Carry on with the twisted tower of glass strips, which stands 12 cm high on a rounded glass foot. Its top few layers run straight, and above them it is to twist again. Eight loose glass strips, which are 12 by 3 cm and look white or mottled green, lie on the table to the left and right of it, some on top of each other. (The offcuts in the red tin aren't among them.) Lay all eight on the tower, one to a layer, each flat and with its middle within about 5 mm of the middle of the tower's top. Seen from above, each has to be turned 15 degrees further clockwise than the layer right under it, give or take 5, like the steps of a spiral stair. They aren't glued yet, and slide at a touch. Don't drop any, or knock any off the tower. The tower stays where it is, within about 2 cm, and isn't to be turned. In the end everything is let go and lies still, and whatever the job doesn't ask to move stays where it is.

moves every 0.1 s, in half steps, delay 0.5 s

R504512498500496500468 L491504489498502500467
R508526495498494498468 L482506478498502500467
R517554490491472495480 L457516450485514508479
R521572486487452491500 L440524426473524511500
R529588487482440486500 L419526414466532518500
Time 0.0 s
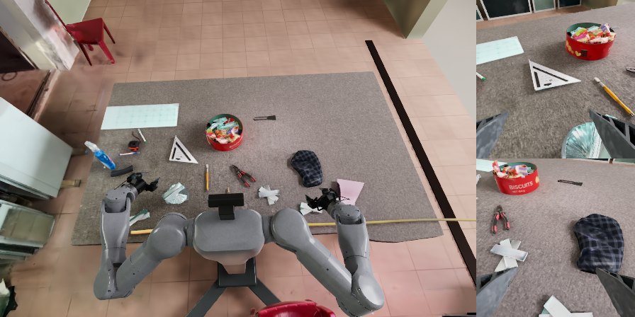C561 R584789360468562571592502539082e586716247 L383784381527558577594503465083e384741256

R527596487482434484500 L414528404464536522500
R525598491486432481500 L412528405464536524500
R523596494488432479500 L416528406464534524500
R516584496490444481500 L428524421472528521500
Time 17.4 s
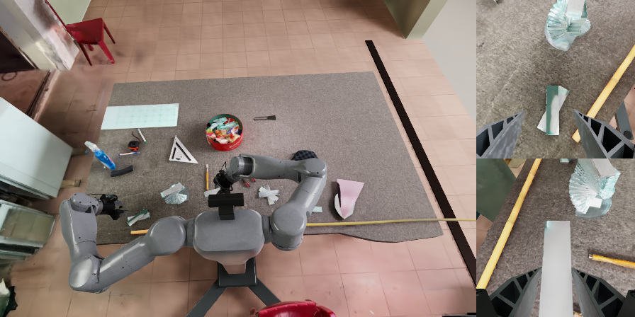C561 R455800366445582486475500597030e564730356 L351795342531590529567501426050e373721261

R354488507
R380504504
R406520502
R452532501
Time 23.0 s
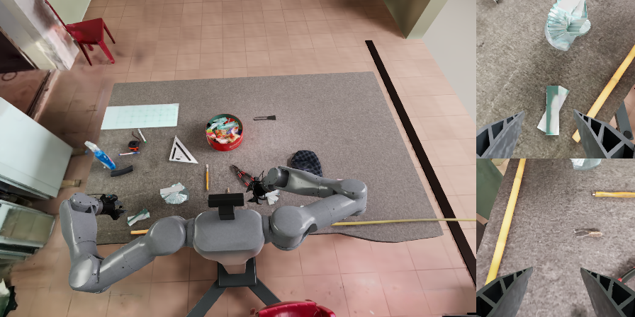C561 R510808359442582497494499600049e600718321 L351795342531590529567501426050e373721261

R651528482498510498500
R651530482498510498500
R649530483498510498500
R645532483498508498500
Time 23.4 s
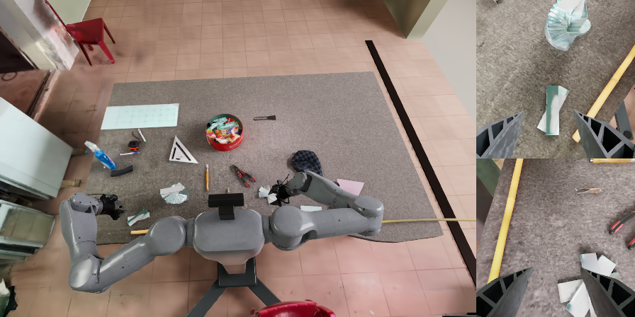C561 R539813357442581500499499600049e605713305 L351795342531590529567501426050e373721261

R641534483498506496500
R609548485
R579560488
R535554490
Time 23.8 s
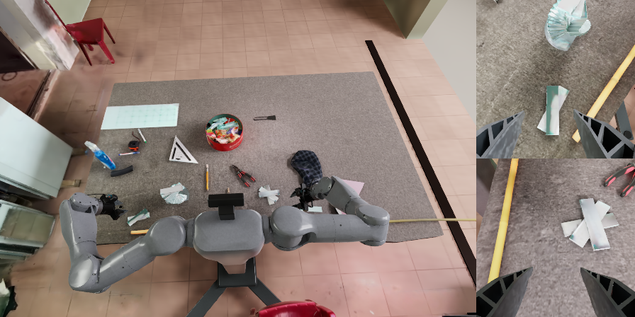C561 R568818355442581504504499600049e606712299 L351795342531590529567501426050e373721261

R509542493
R496522496
R497510494
R498502496
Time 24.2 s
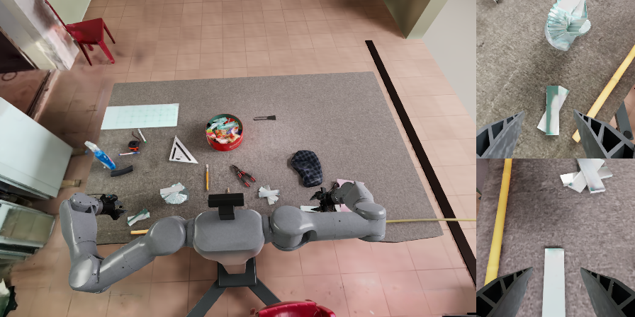C561 R591826353443582506508498600049e605714304 L351795342531590529567501426050e373721261

hold
hold
hold
R498514498
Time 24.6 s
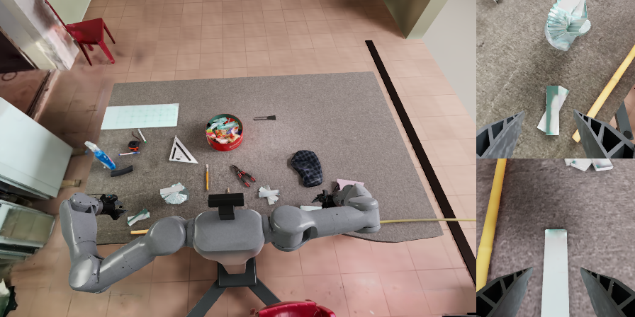C561 R592831352443582505507499600049e604717309 L351795342531590529567501426050e373721261

R498526498
R498530496
R500528496
R500518496
R500512498
R500504500500498502460
R500502500500500502460
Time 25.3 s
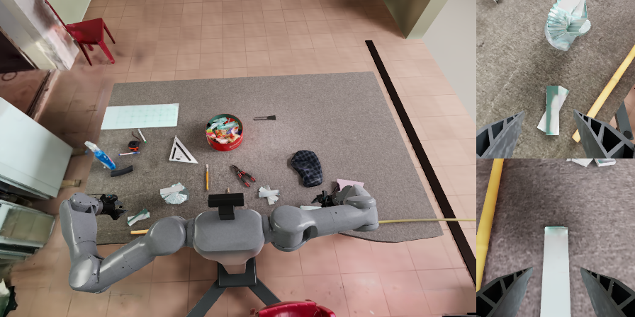C561 R592834352443582505507499600049e604719311 L351795342531590529567501426050e373721261

R500502498500500500464
R500502498498500500471
R500502498498500500471
R500502498500500500471
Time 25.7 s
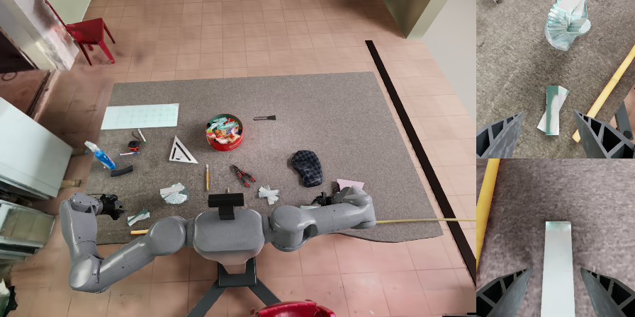C561 R592837352443582504507499600037e603721313 L351795342531590529567501426050e373721261

hold
hold
hold
hold
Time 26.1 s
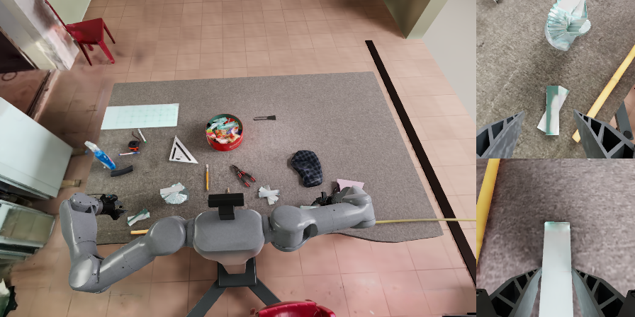C561 R592837352442581504507500600030e603721314 L351795342531590529567501426050e373721261

hold
R500486498
R500470498
R483434508
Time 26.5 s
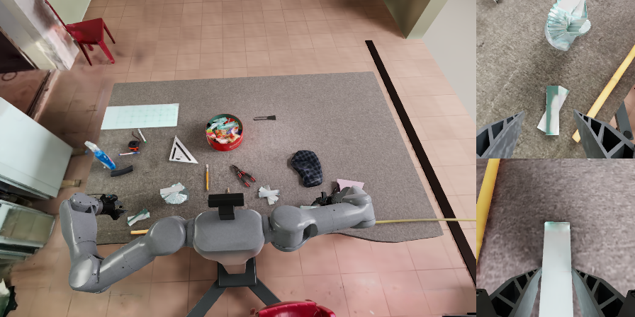C561 R592837352442582505507499600030e603720313 L351795342531590529567501426050e373721261

R463408514
R420414522
R386434524
R362452522
R359462521
R359468519
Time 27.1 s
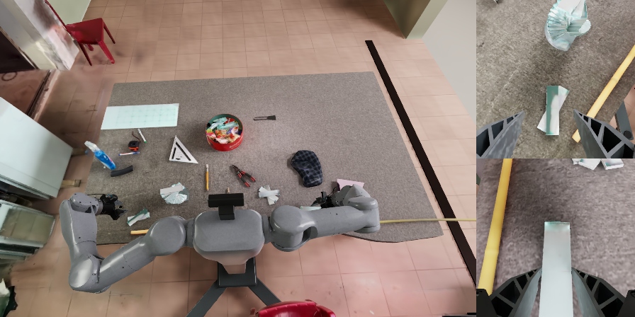C561 R589827350443582502506502600030e605716306 L351795342531590529567501426050e373721261

R357468517
R355468517
R355468515
R355468515
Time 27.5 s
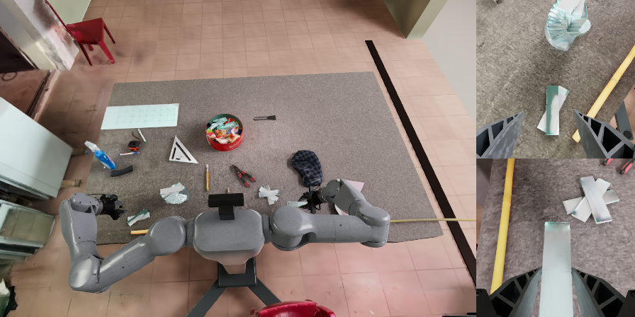C561 R565818354443582504508501600030e606711298 L351795342531590529567501426050e373721261

R353468515
R353468513500494502490
R352468511500494502490
R351468513502494504490
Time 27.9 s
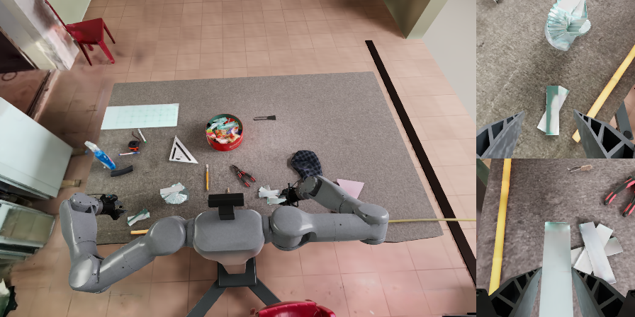C561 R538813357444582505509500600030e605713303 L351795342531590529567501426050e373721261

R350470511502494504490
R350470507500494504490
R348470506500494504490e417530613
R350472509e404530606
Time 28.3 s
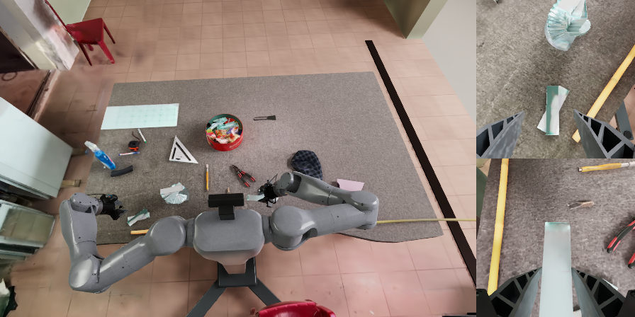C561 R511808360444583504509501600030e601717318 L351795342531590529567501426050e373721261

R352470511
R350470509
R350472507
R348474508
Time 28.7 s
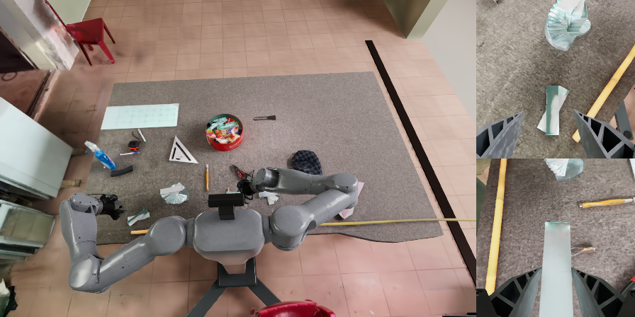C561 R483804362443582504509501600030e589724338 L351795342531590529567501426050e373721261

R348476506e359498557
R348480506e354484547
R350484511
R352486509
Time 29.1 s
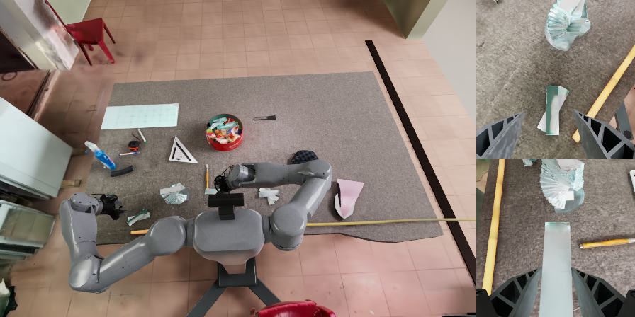C561 R456799366444583504508500600030e568729355 L351795342531590529567501426050e373721261

R352486505
R378504503e375478493
R403520500e396480487
R452530505
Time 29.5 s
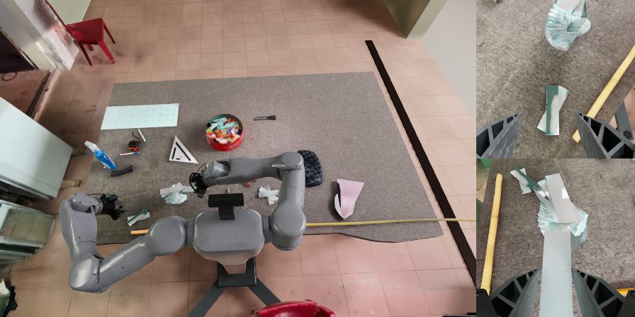C561 R428796368443582504507500600030e542730363 L351795342531590529567501426050e373721261

R480526500
R496518498
R498506498
R496498498
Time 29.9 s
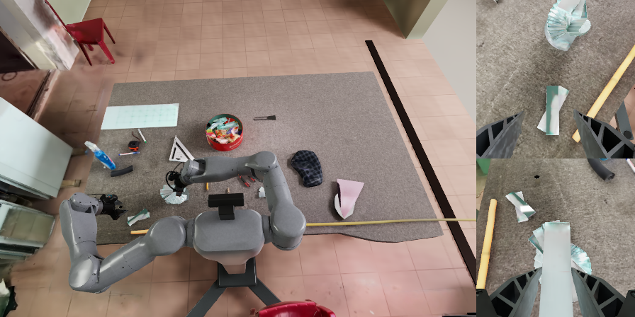C561 R405798370443582504507500600030e521729363 L351795342531590529567501426050e373721261

R496498498
hold
hold
hold
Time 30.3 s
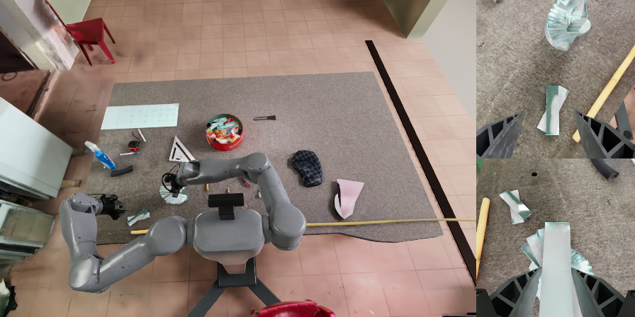C561 R402801370443582504506499600030e515729362 L351795342531590529567501426050e373721261

hold
R500504500
R500508500
R502512502
R502512502
R500510500
R500506500
R500502500500498498521
R502502502500498498521
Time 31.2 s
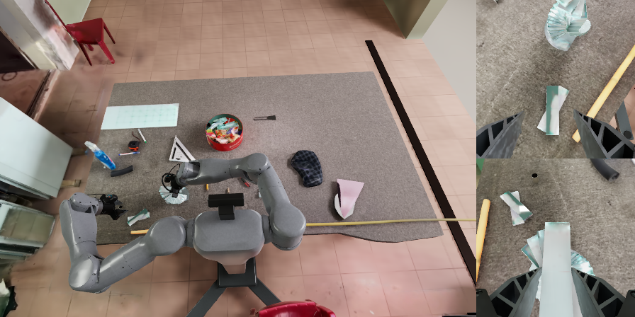C561 R402802370442582504506500600030e515729362 L351795342531590529567501426050e373721261

R502500502502500500518
hold
hold
hold
